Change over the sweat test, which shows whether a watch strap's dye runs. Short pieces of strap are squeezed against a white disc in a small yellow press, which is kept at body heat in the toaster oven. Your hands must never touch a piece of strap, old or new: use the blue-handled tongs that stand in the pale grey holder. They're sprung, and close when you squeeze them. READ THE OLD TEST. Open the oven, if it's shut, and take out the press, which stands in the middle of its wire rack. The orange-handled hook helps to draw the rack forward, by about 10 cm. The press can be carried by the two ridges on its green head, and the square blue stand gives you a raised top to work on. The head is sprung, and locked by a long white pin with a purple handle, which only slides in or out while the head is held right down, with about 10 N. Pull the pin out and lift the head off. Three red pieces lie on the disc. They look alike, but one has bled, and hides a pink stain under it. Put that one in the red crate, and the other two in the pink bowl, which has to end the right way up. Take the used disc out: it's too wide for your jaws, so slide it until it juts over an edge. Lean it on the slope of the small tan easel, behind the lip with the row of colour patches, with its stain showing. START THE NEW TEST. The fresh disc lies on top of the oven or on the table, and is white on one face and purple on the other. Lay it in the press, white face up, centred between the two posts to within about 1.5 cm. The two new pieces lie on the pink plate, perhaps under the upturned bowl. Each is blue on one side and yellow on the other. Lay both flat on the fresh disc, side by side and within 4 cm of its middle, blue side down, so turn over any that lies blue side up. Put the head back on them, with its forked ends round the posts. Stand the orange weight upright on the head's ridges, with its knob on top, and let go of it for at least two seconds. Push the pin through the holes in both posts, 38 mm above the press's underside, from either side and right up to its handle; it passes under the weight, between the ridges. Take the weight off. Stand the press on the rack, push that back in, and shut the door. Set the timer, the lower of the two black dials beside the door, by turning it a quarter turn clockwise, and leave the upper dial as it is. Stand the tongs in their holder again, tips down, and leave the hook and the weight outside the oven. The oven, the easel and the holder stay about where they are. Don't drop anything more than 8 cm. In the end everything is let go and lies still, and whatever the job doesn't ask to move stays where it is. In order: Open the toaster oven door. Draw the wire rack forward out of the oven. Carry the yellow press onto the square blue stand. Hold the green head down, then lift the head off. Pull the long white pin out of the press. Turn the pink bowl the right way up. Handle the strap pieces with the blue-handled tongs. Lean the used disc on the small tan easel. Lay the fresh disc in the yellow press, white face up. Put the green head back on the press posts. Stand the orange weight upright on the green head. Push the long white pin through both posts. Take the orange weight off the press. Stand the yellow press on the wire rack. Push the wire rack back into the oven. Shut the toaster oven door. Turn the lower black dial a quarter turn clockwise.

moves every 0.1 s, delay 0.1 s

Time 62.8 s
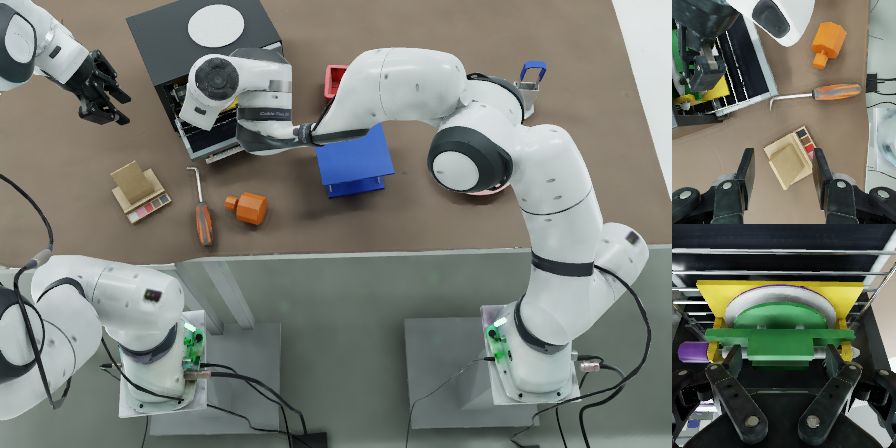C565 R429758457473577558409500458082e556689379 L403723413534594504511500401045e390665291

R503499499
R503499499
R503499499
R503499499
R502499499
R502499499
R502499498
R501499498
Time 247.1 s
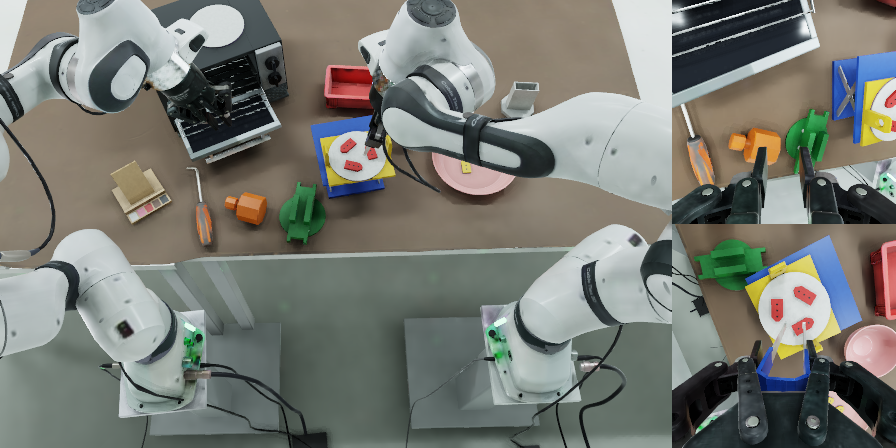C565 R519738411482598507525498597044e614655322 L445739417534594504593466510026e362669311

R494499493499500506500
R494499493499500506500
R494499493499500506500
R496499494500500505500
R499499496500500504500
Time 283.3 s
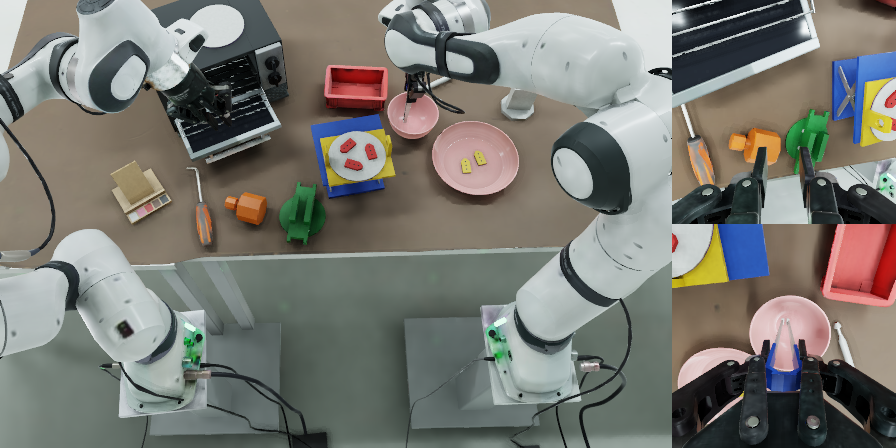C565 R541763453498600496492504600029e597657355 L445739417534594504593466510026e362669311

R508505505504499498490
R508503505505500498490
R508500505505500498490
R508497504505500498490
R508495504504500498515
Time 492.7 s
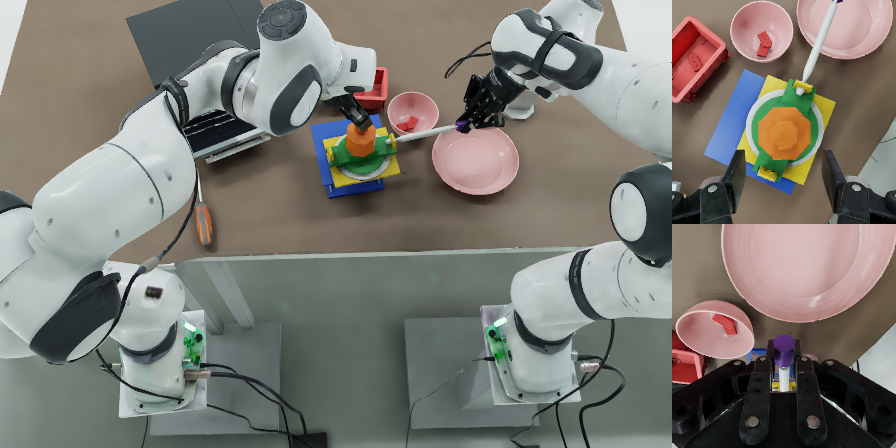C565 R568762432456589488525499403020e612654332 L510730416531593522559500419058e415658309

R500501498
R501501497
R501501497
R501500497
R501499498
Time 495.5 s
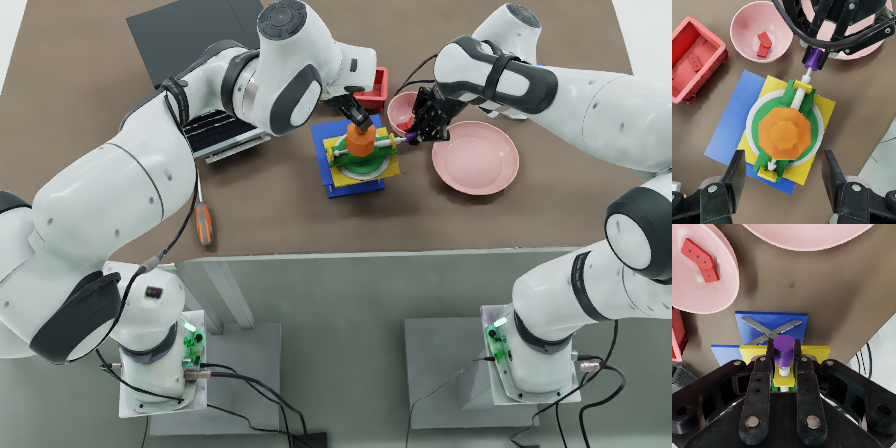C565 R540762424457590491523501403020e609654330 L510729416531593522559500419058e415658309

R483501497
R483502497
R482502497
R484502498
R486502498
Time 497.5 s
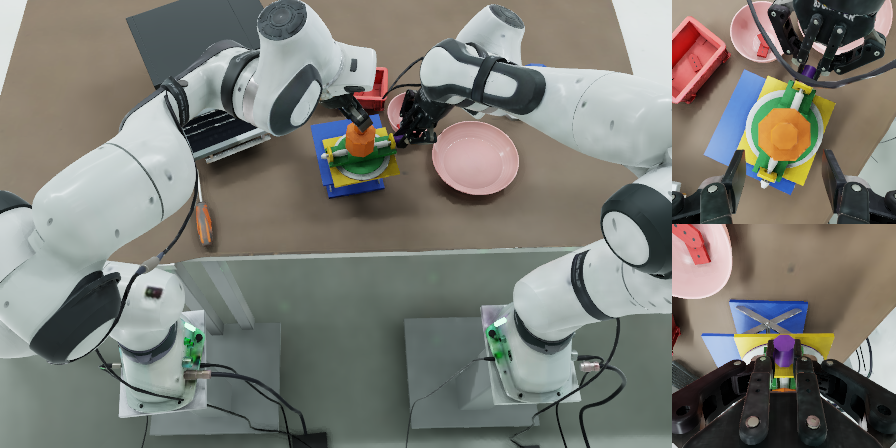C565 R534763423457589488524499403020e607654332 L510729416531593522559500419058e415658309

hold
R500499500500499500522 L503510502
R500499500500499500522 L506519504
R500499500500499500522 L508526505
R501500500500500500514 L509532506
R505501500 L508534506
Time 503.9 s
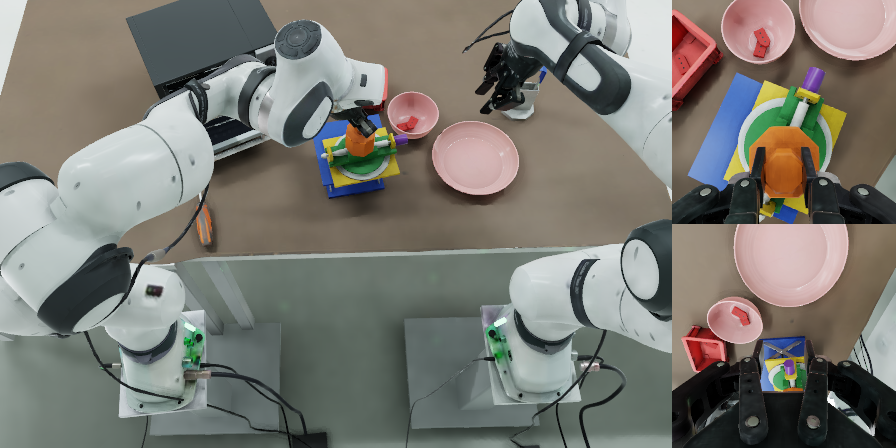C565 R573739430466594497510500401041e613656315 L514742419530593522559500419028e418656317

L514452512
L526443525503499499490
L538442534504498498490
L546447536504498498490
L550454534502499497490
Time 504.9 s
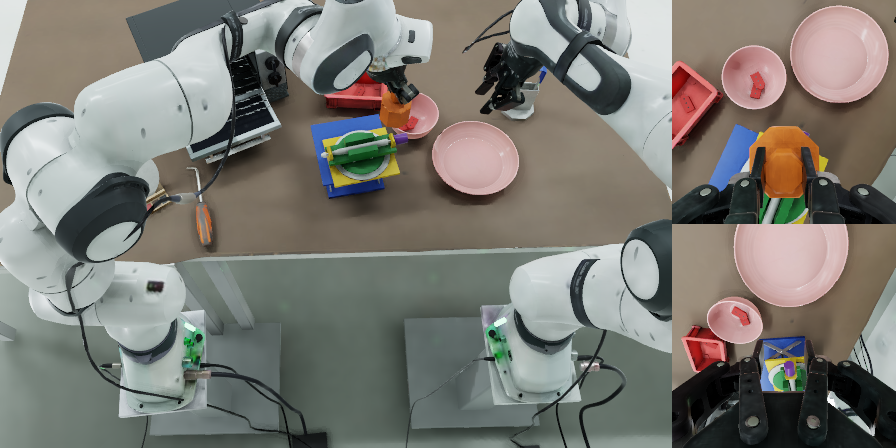C565 R573739430466594497510500401041e613656315 L533729428528594519558499419028e421657340

L541477498503499497490
L540484491503499497490
L542489485504499498490
L534486487504500498490
L531490483504500497490
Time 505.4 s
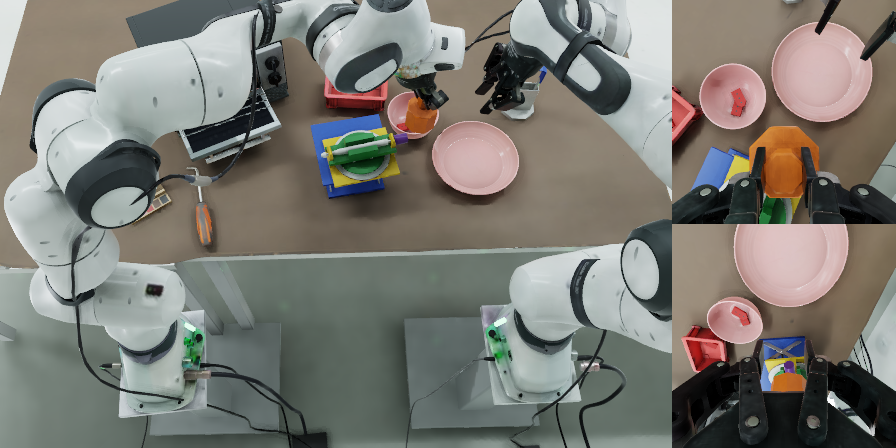C565 R573739430466594497510500401041e613656315 L547732424528594518559499419028e424660352

L526494482504500497490
L525499479505499497490
L521495484506499497490
L517500481506499497490
L513504479506499497490
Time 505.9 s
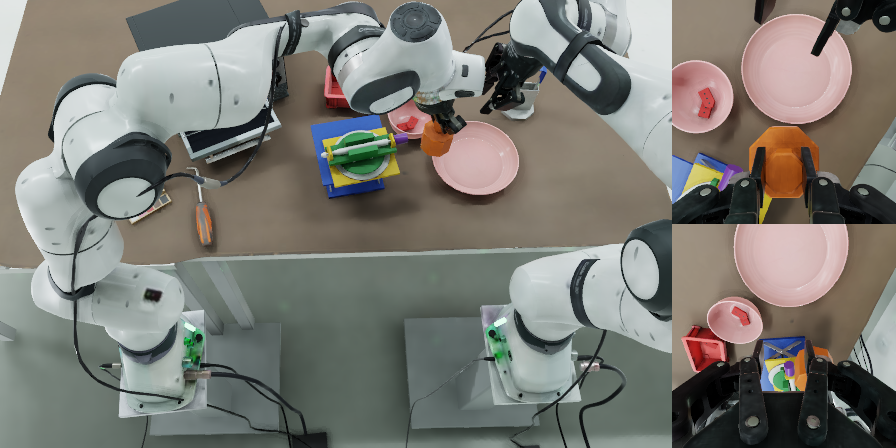C565 R573739430466594497510500401041e613656315 L553739416528595517558497419028e427662356

L510509477506499496490
L508503483507499496490
L505505482507499497490
L503506482507499497490
L502509479507499497490
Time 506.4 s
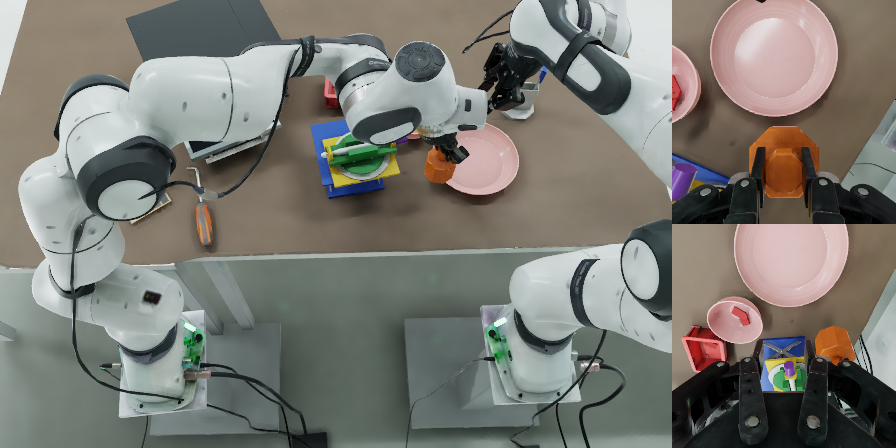C565 R573739430466594497511500401041e613656315 L555750406528595516558496419028e428662356

L502502485507499497490
L500505485507499497490
L499507486508499496490
L498512484508499496490
L499504489508499496490
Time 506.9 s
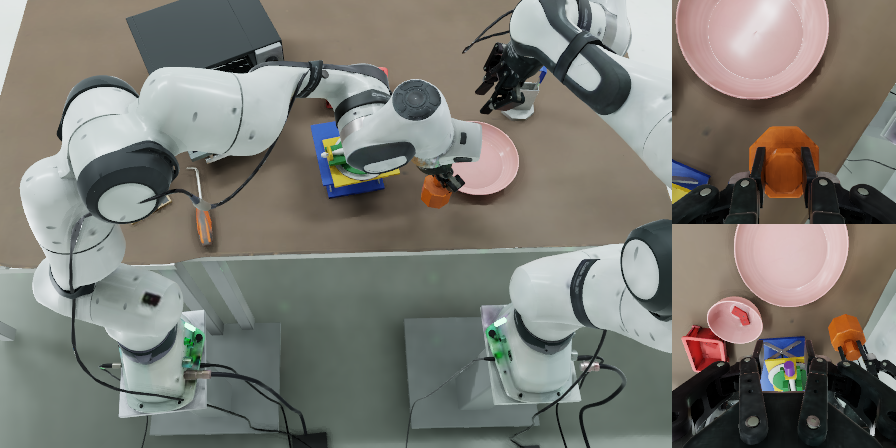C565 R573739430466594497511500401041e613656315 L554761398528595516558496419028e429663355

L500504495507499497490
L503503501507499496490
L506505506507499496490
L508507506506500496490
L509503505505500496490
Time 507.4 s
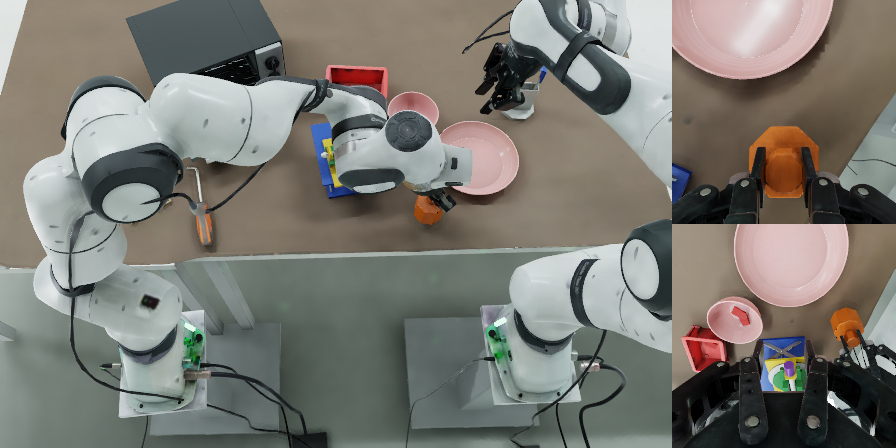C565 R573739430466594497511500401041e613656315 L552773394527595518559499419028e430663356

L510494505505500496490
L511485505505500495490
L510479505506500495490
L509477506507500496490
L509477505507500496490
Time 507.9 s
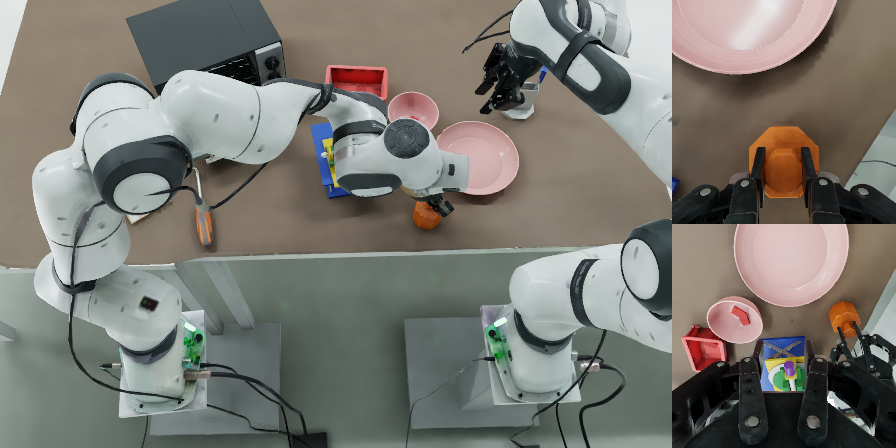C565 R573739430465594497511500401041e613656315 L552777394527595517559497419028e432665359

L509477505506500496490
L507481505506500497490
L503486505505500498490
L500494504504499499490
L498501503
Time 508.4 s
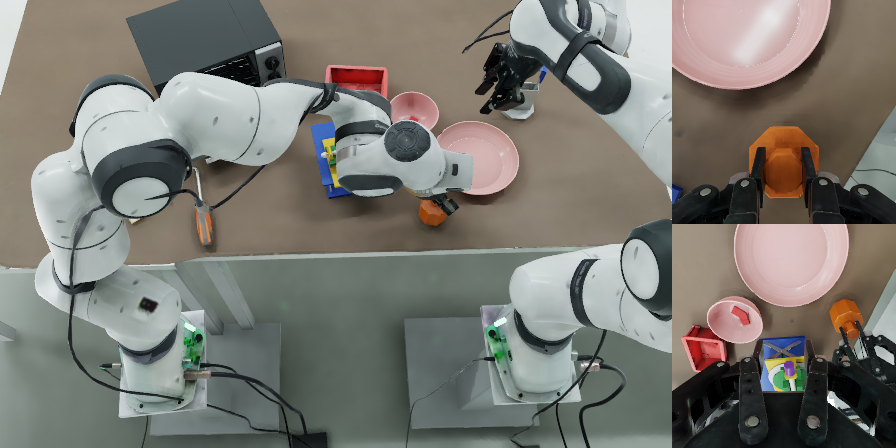C565 R573739430465594497511500401042e613656315 L555774395530593520558499419028e432665358

L498505503
L498507502
L498509501
L498511500
L499512499
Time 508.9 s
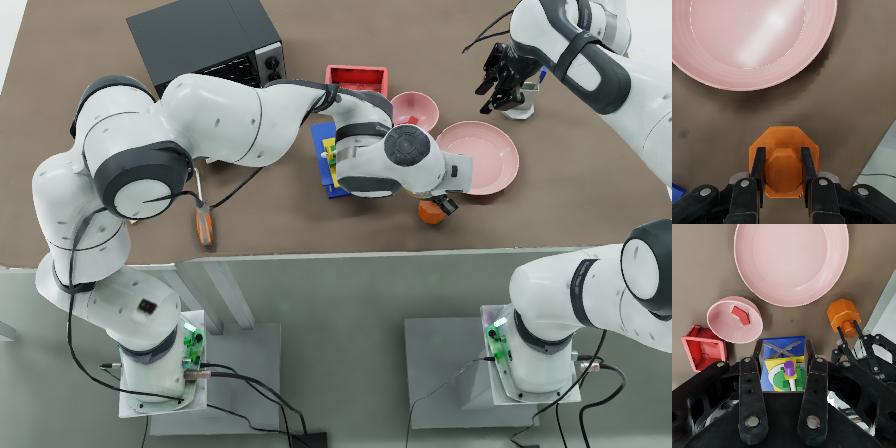C565 R573739430465594497511500401042e613656315 L554775396530593523559501419028e432665357

L500513499
L500511499
L500508499
L500505499
L500503500
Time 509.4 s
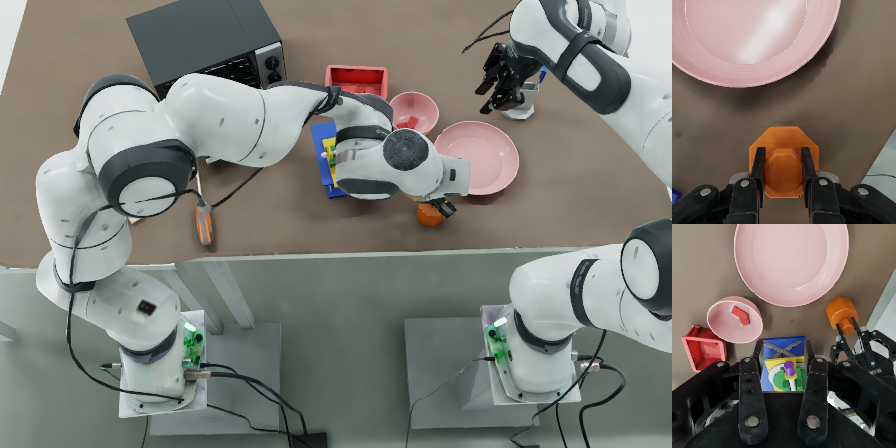C565 R573739430465594497511500401042e613656315 L554778395530593523559501419028e433665358

L500503500
L500503500
L500503499
L500503499
L499503499
L499503499
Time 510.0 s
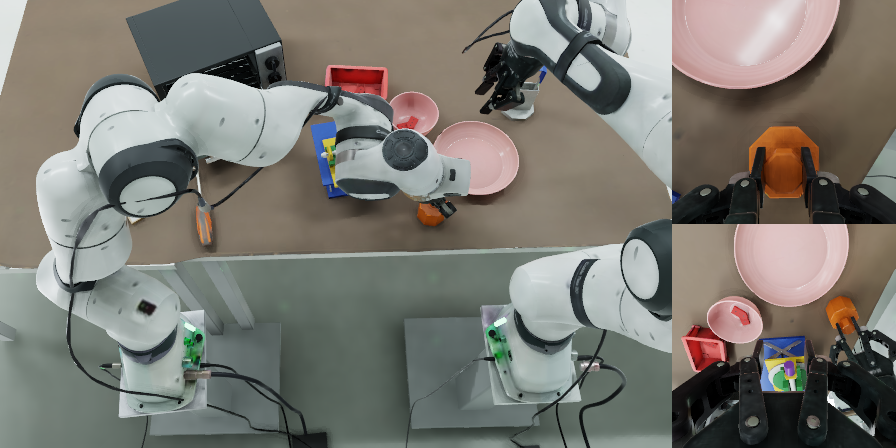C565 R573739430465594497511500401042e613656315 L554778396530593523559500419028e433665358

L499503499
L499503499
L499503499
L499503499499500500523
L499503499499500501523
L499503499499500501523
L496505499499500502514
L494507498
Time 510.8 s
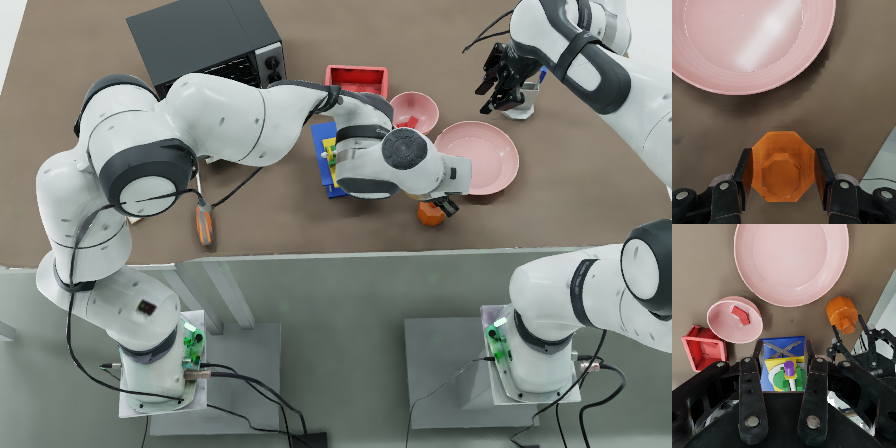C565 R573739430465594497511500401042e613656315 L556776396532592523559500419051e433665358

L494508498
L494508498
L495507498
L497505498
L499503498
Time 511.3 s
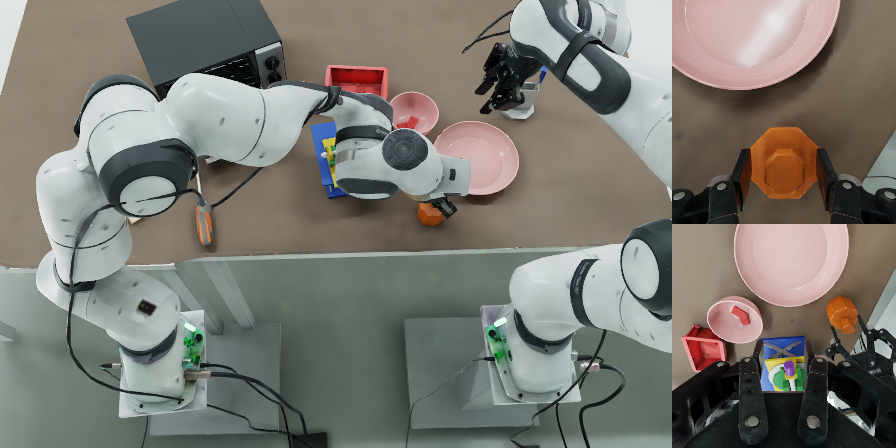C565 R573739430465594497511500401042e613656315 L554778396530593523559501419050e433665358

L500502499
hold
L496487497
L492474494
L488460496501499500500
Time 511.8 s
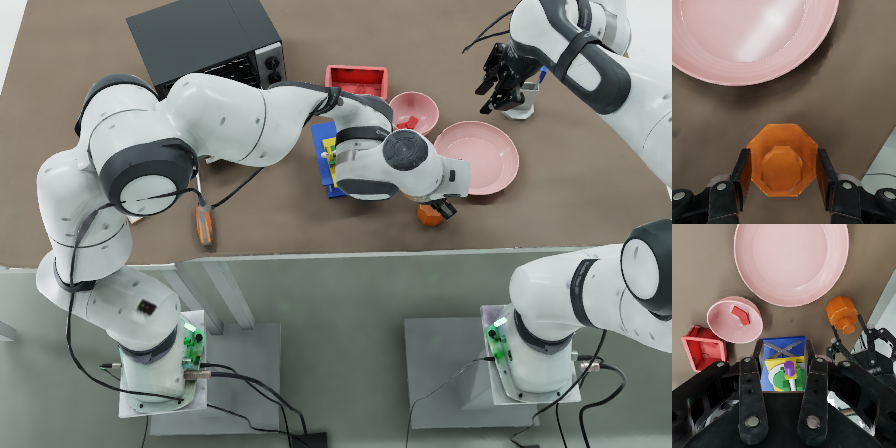C565 R573739430465594497511500401042e613656315 L554778394530593521559499419050e433665358

L484450501503496501500
L485446515505489502532
L488446527506482503532
L493449536506477502530
L499452541505475501518
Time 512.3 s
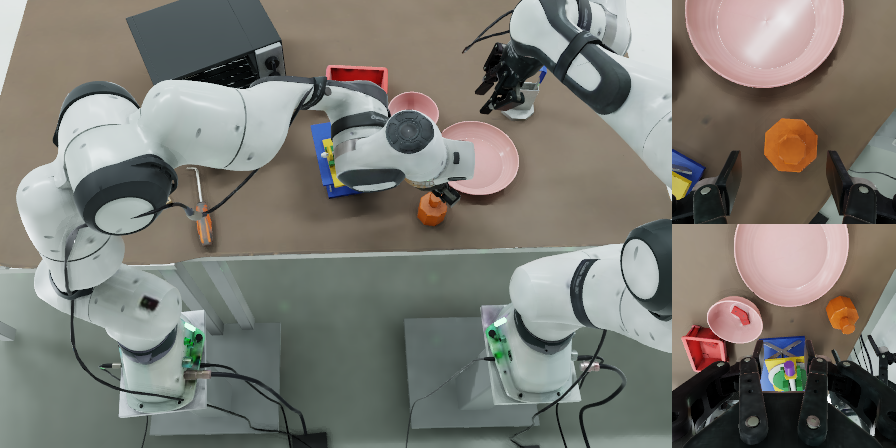C565 R573739430465594497511500401042e613656315 L551761398525593526569502427076e429661350

L499456544506474500506
L498459545507474500500
L494462544507474499500
L491464543508474499500
L483469539508474498500
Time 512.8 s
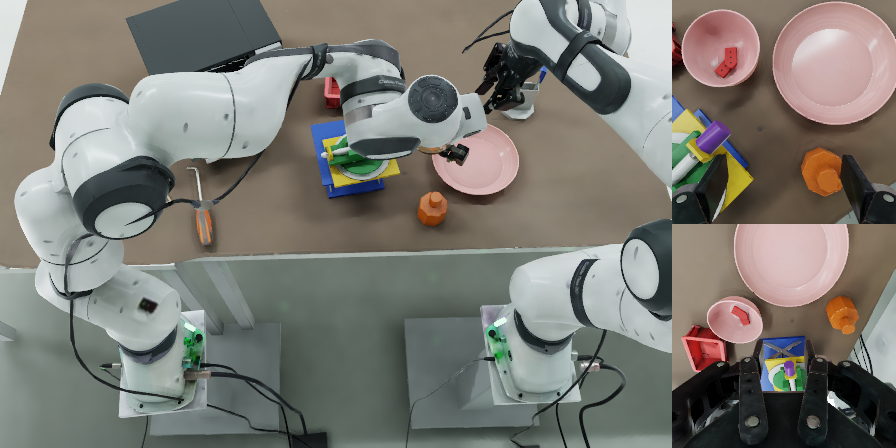C565 R573739430465594497511500401042e613656315 L547747413513592538588507454082e428661349

L476473535509475498500
L466481523509475497500
L457486513511475497500
L464488506510482498500
L460493495512483499500
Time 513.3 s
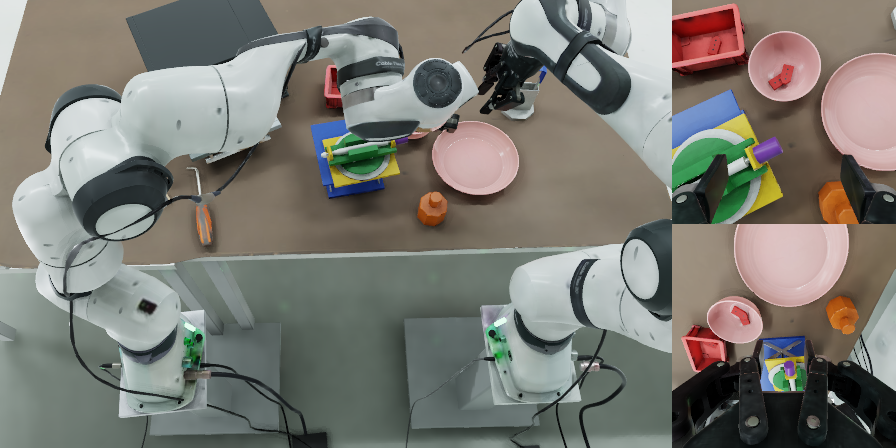C565 R573739430465594497511500401042e613656315 L537743421502589546598507482082e427660347

L457498488512481498500
L463499488511484498500
L462502483512484498500
L462503480513483497500
L467502483512485497500
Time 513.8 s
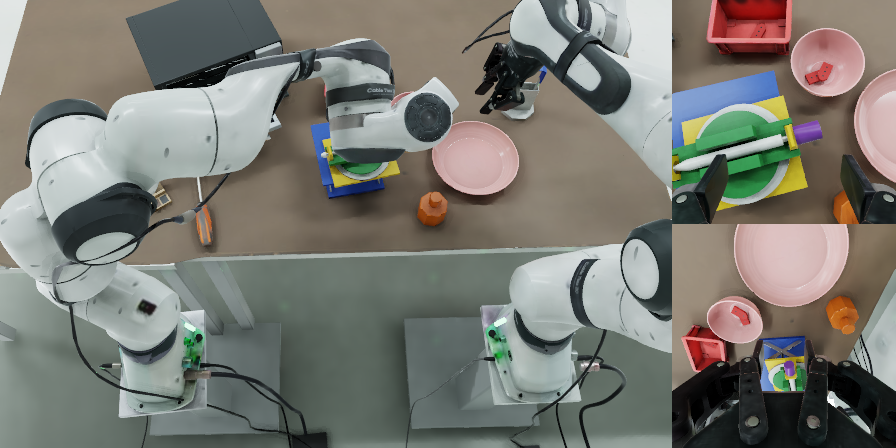C565 R573739430465594497511500401042e613656315 L528746416494586551600506501082e424657339

L468504478513484497500
L468505474514482496500
L474502480513486497500
L482497488510492498500
L489492498508496498500
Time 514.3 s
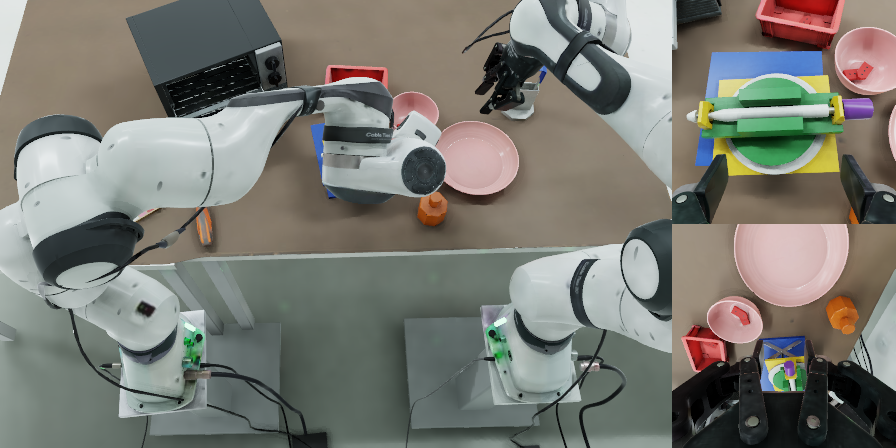C565 R573739430465594497511500401042e613656315 L519751406485580558598503521082e422656332

L492490504506498498500
L494490505505499499500
L495490505505499499500
L495492504504499499500
L495499507503500499500
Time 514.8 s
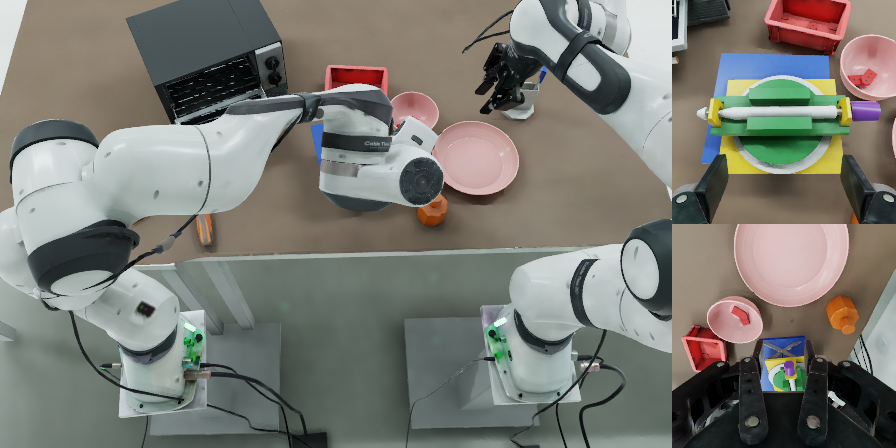C565 R573739430465594497511500401042e613656315 L517750406484578561597501524082e421656330

L496508509
L497516512
L500522514
L502523514
L505523513
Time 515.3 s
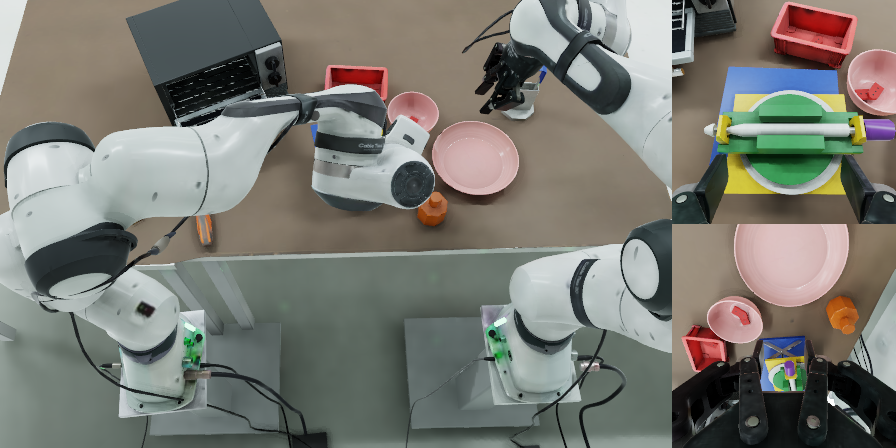C565 R573739430465594497511500401042e613656315 L513752410483575564597501524082e421656330

L507522511497501499500
L508519508497501499500
L509518507497501499500
L509517507497501499500
L509517508497501498500
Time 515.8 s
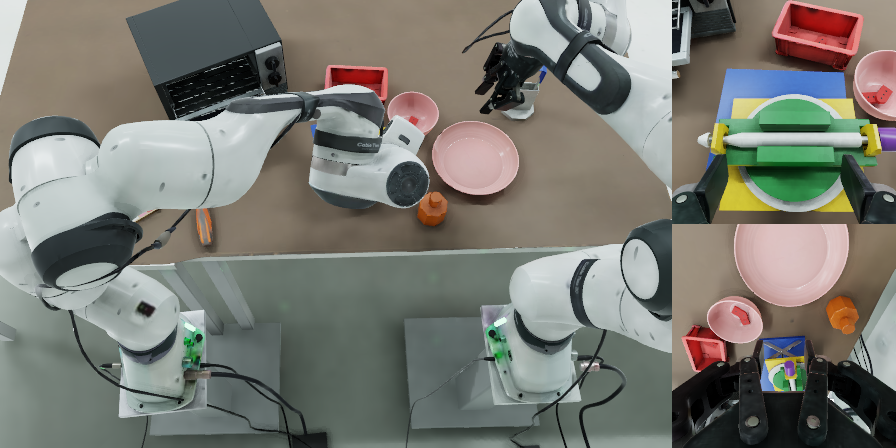C565 R573739430465594497511500401042e613656315 L512755413483575564597501524082e421656332

L508517509497501498500
L508518509497501498500
L508516507497501499500
L509514505497501499500
L510512503496501498500
